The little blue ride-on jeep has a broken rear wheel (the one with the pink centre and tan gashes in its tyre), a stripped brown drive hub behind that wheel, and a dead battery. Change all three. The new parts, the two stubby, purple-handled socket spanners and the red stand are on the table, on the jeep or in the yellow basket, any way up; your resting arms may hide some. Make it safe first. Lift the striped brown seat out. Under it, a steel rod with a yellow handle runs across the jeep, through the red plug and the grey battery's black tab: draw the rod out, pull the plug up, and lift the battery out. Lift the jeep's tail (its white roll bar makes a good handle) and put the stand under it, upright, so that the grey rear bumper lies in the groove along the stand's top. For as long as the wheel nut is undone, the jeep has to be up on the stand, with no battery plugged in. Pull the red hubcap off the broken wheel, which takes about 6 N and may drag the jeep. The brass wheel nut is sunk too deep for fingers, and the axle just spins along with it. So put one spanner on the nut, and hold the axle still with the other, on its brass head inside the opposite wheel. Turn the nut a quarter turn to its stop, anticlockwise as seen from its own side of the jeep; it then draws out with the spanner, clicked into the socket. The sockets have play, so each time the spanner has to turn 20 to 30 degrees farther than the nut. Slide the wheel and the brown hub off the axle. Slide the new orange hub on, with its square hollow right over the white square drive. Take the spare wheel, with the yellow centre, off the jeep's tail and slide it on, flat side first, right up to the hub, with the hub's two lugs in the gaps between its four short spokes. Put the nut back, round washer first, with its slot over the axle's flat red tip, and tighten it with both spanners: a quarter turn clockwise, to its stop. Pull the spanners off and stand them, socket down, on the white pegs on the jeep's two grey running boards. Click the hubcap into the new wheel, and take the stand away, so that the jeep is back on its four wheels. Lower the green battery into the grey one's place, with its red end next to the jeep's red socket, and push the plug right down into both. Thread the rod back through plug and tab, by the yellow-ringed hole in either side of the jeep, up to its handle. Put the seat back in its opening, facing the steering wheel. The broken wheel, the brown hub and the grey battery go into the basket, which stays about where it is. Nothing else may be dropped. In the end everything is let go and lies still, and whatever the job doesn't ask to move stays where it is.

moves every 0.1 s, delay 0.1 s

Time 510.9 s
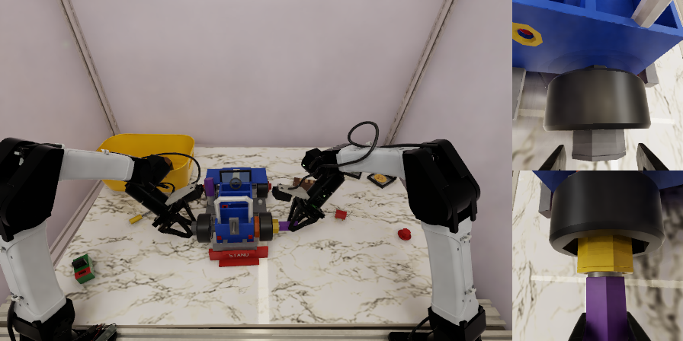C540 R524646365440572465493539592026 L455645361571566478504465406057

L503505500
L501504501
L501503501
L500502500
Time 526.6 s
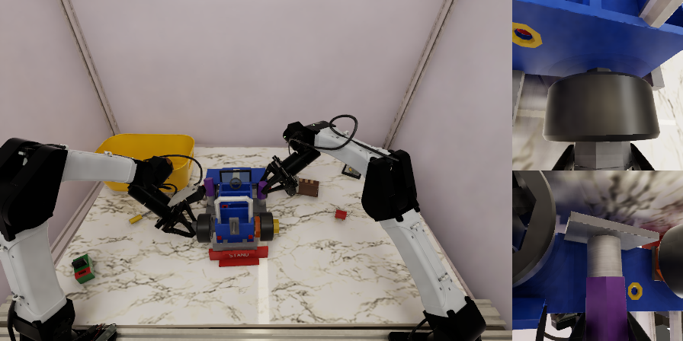C540 R504633389423556468539502408026 L456646361572566479505465406042

R498505500
R498504501
R498504500
R498503501
R498503501
R498503500
R498503501
R498503500
R498502500
R498502500
R498503501
R498502501
R498502500
R498502500501500500523
R498503500501500500523
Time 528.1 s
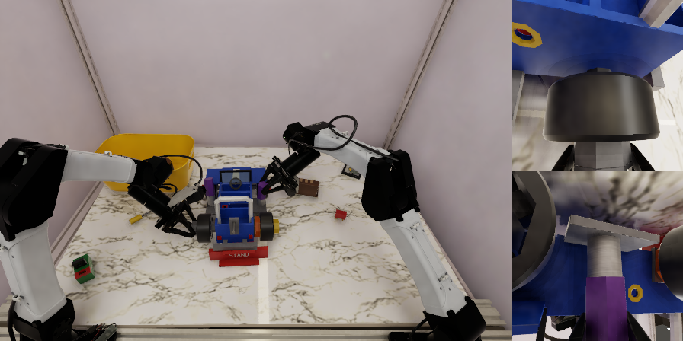C540 R504634389423556468539502408026 L456646361572566479505465406042

R498503500501500500522
R498501501
R497500502
R497500502
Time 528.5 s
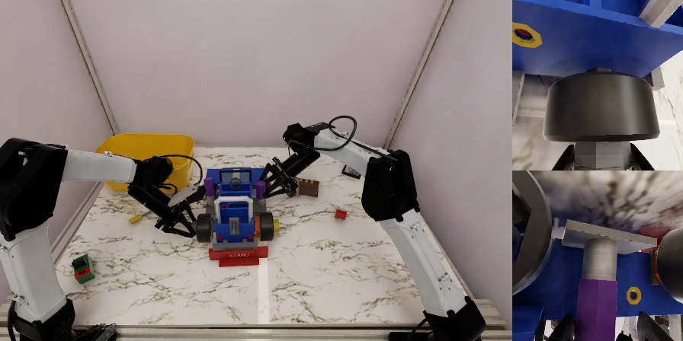C540 R504635389423556468539501408048 L456646361572566479505465406042

R497500502
R505489499
R512478496
R520469493503500500500
R525460489504499500500
R532460491510497499500
R536467492515495498500
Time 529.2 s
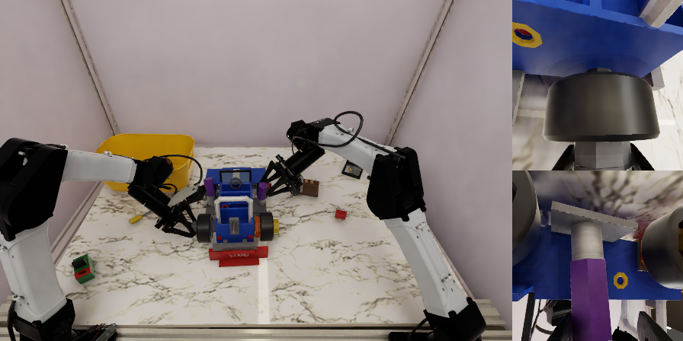C540 R509627386424556468540503409048 L456646361572566479505465406042

R540482491519492495500
R542492491523489493500
R543497492525487492500
R544499494527485492500
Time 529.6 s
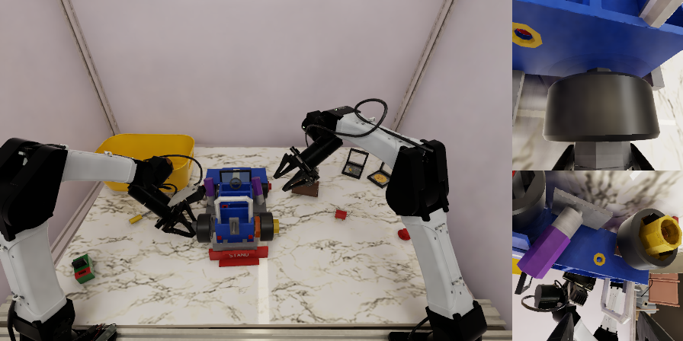C540 R520622383428563472548516414048 L456646361572566479505465406042

R545499495527484491500
R546500496527483490500
R546501496527482490500
R547503495526481489500
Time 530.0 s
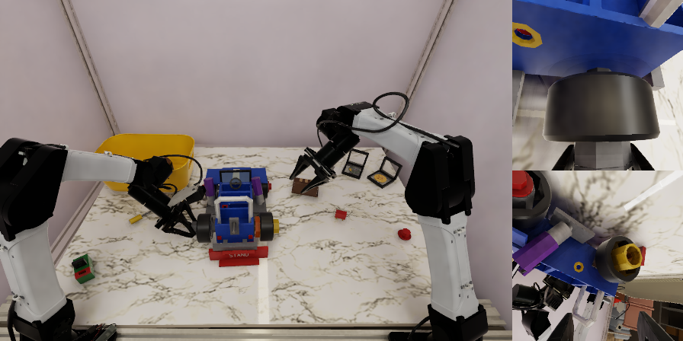C540 R532622382436573478561531427048 L456646361572566479505465406042

R547504495524479488500
R547504496523478488500
R548505495522477487500
R549507494520477486500
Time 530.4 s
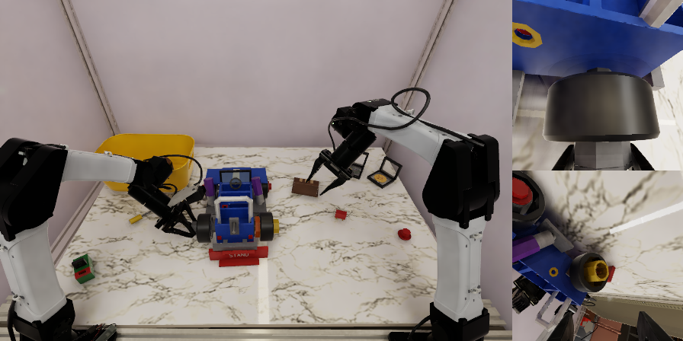C540 R545623380446582482575538446048 L456646361572566479505465406042

R549507493519476486500
R549506494518475486500
R549507494517474486500
R550508494515474485500
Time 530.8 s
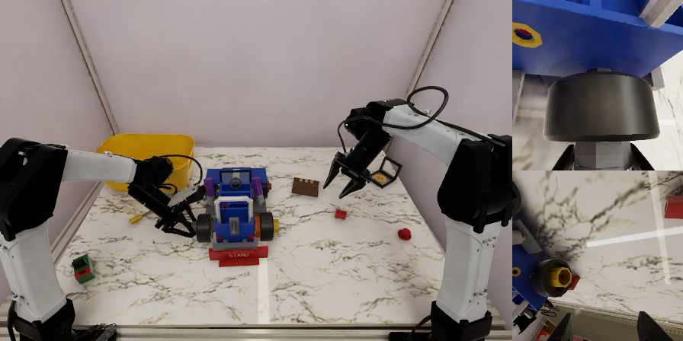C540 R557625378458590486588536469048 L456646361572566479505465406042

R550508494514473485500
R550509493513472484500
R550509493511471484500
R550509493509471484500
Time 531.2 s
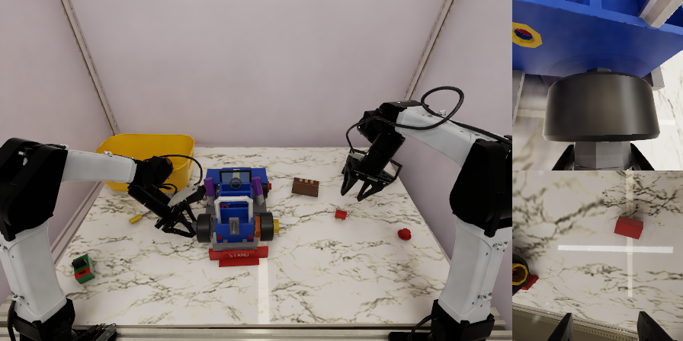C540 R569627377470594487595530492048 L456646361572566479505465406042

R550509494508471485500
R550510493506471485500
R550511492504470485500
R549511493504470485500
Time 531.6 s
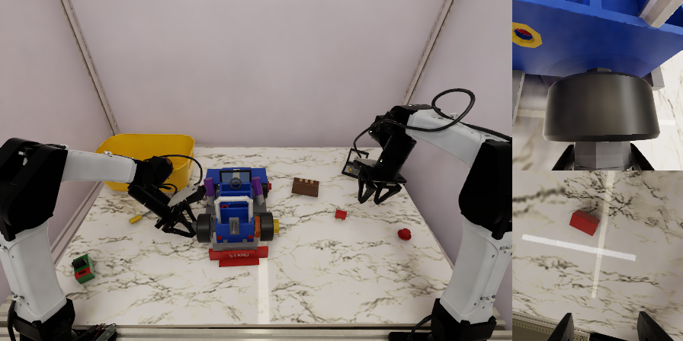C540 R582630375483598487597519517048 L456646361572566479505465406042

R549511493502470485500
R549512493501470485500
R548512496501470485500
R547513496500470486500
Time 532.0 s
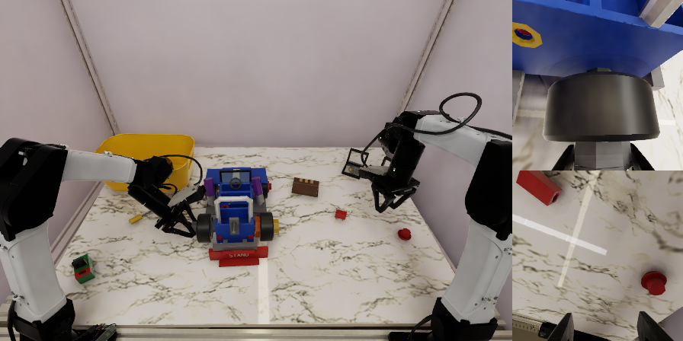C540 R595635372498598483589509545048 L456646361572566479505465406042

R535508499501477489500
R532507500500479490500
R529506500500481490500
R526506499500484491500
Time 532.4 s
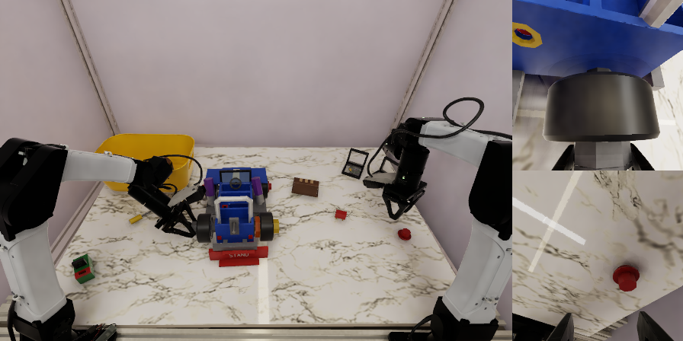C540 R602637371507598482580505560048 L456646361572566479505465406042

R524508499500487492500
R521507500500490493500
R519507500501491494500
R517505501501493494500
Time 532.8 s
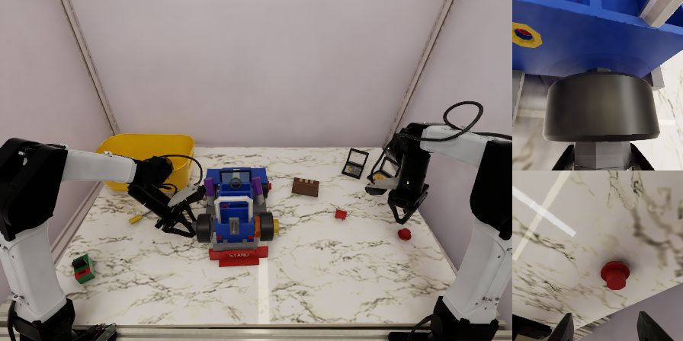C540 R607640370513597481572504569048 L456646361572566479505465406042

R514506501501495495500
R512506501502497495500
R512508500502498495500
R512507500501498495500
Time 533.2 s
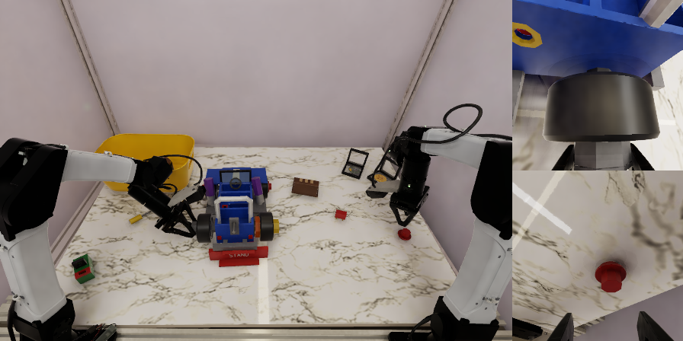C540 R608643369515597481569504572048 L456646361572566479505465406042

R511505501502498496500
R511503502502499496500
R510503501502499496500
R509501501502499496500
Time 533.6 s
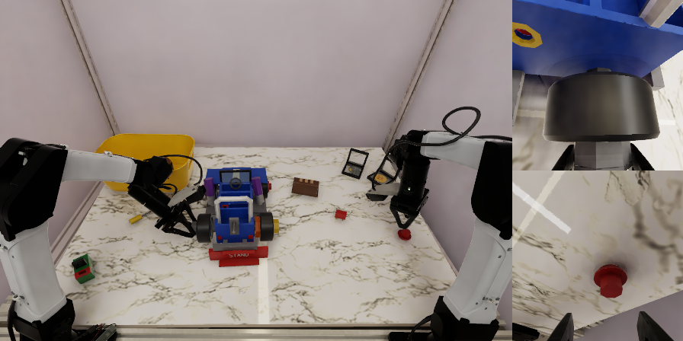C540 R609644369515597481569504573048 L456646361572566479505465406042

R508500501502499496500
R508499501501499496500
R508499501501499496500
R508499501501500496500
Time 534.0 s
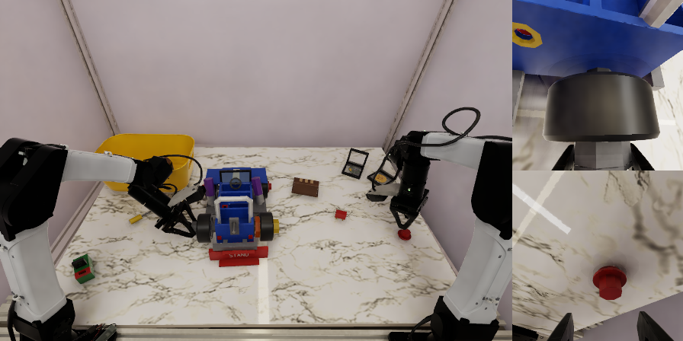C540 R609645369515597481569504573048 L456646361572566479505465406042

R508499500501500496500
R508499501501500496500
R508499501501499496500
R508499501501500496500
R508499501501500496500
R508499500501500496500
R508499501501500496500
R508499501501500496500
R508499501501500496500
R508499501501500496500
R508499501501500496500
R508499501501500496500
R506499500501500497500
R504499500
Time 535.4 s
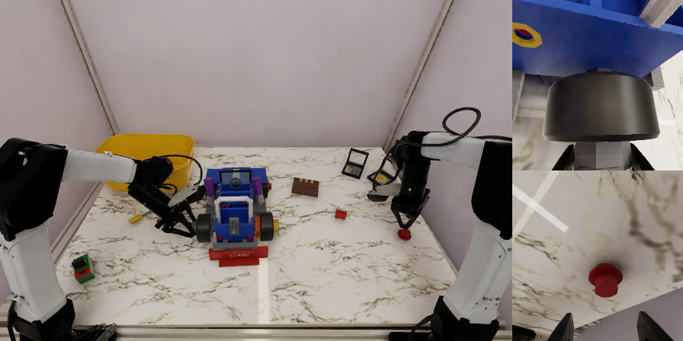C540 R611645369518597481569501573048 L456646361572566479505465406042

hold
hold
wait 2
R502507498
R504514496
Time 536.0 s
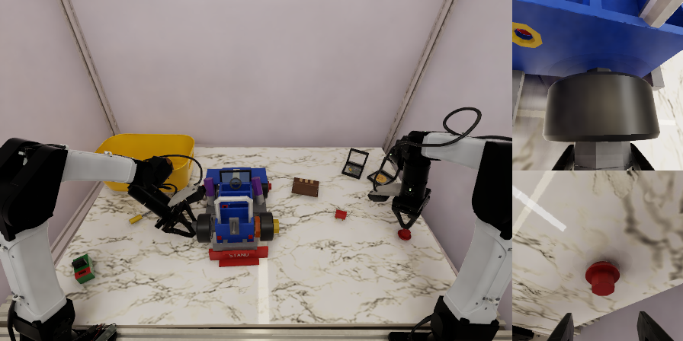C540 R611645369518597482569501573048 L456646361572566479505465406042

R505519496
R505519498500499499500
R503513502
R502511503
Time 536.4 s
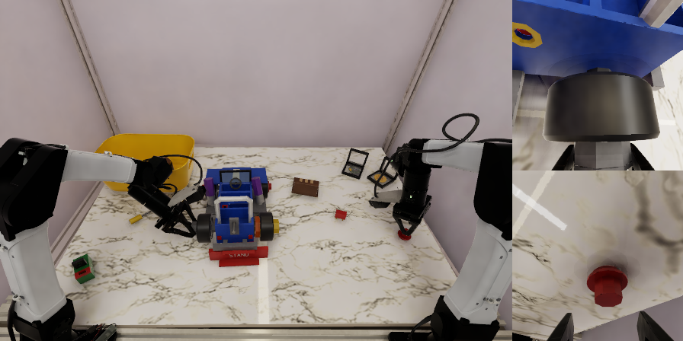C540 R613650367519596481569501572048 L456646361572566479505465406042

R501511502
R501512501
R502513500
R502513500
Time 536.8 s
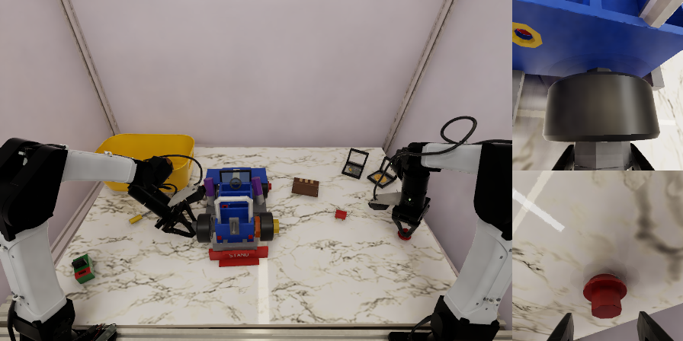C540 R613652367519597483569499573048 L456646361572566479505465406042

R502512499
R501511499
R501510500
R501509500
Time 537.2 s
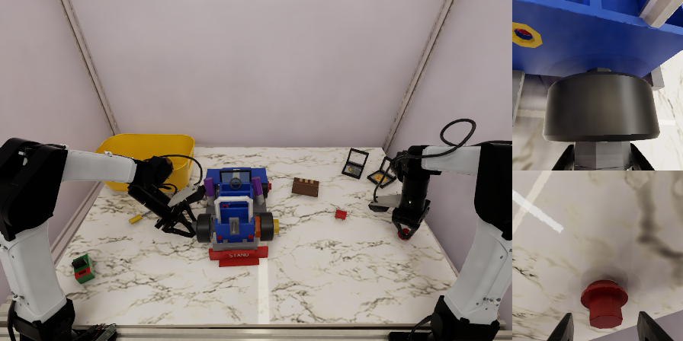C540 R614654367519597483569499573048 L456646361572566479505465406042

R500508499
R500507499
R500507498
R500506499
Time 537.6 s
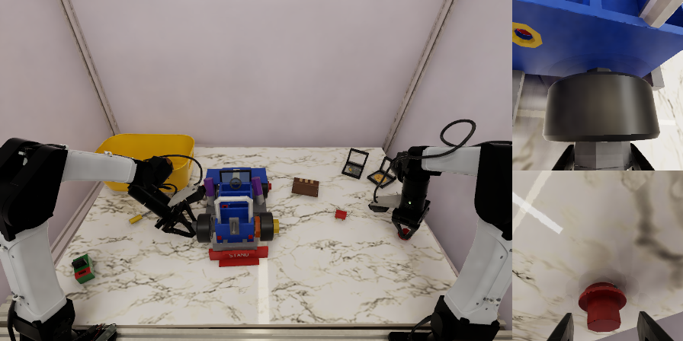C540 R614654367519597484568499573048 L456646361572566479505465407042

R500506499
R500506498
R500506499
R500506498
R500506498
R500506498
R500506498
R500506498
R500506498
R500506498
R499506499
R500503499
R500501500
hold
